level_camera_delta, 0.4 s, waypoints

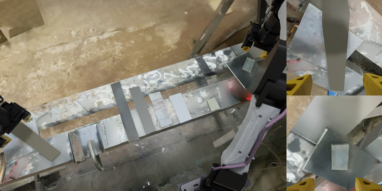R 374 726 458, 0 100 2, 89 1 -45, 46. L -370 715 190, 1 100 0, 55 0 84, 60. Camera 804, 0 92 38, 100 0 0

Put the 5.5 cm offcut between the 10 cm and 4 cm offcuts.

R501523494496501502499 L500500500500500500499
